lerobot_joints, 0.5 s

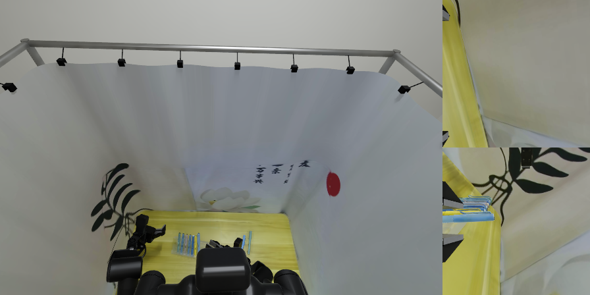R joints 17 -30 38 -113 -39 2 13, 279 41 113, 53 83 -14, 67 -52 -53, 30. L joints 25 19 30 -151 15 68 -30, 363 325 220, 79 -23 -57, -28 -96 0, 107. Camera -53 22 1297, 66 -3 -75, -1 -100 3
{"right_j1.pos": 17.4, "right_j2.pos": -30.3, "right_j3.pos": 37.6, "right_j4.pos": -113.1, "right_j5.pos": -38.8, "right_j6.pos": 2.4, "right_j7.pos": 13.2, "right_grip.pos": 28, "left_j1.pos": 24.7, "left_j2.pos": 18.8, "left_j3.pos": 30.0, "left_j4.pos": -151.3, "left_j5.pos": 15.1, "left_j6.pos": 68.5, "left_j7.pos": -30.0, "left_grip.pos": 100}

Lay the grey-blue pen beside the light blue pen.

{"right_j1.pos": 10.4, "right_j2.pos": -28.2, "right_j3.pos": 38.4, "right_j4.pos": -116.8, "right_j5.pos": -39.9, "right_j6.pos": 14.1, "right_j7.pos": 7.9, "right_grip.pos": 28, "left_j1.pos": 24.7, "left_j2.pos": 18.8, "left_j3.pos": 30.0, "left_j4.pos": -151.3, "left_j5.pos": 15.1, "left_j6.pos": 68.5, "left_j7.pos": -30.0, "left_grip.pos": 100}
